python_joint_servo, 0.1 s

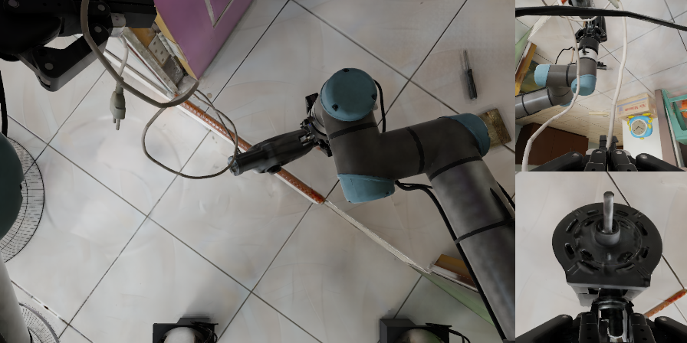R joints 105 -69 90 -112 -90 264, 564 -22 327, 1 0 -100, -94 -35 0, 28. L joints 88 -80 51 -84 -144 62, 569 211 841, 21 -82 -54, 97 25 -1, 4. Camera 412 106 1130, 8 1 -100, 1 -100 -1
right.servo_j([1.828, -1.205, 1.578, -1.948, -1.576, 4.616])
right.gripper.move(0.028)
left.servo_j([1.544, -1.392, 0.882, -1.462, -2.515, 1.086])
left.gripper.move(0.004)

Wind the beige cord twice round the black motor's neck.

right.servo_j([1.817, -1.234, 1.615, -1.958, -1.570, 4.585])
right.gripper.move(0.000)
left.servo_j([1.558, -1.376, 0.876, -1.487, -2.511, 1.068])
left.gripper.move(0.000)
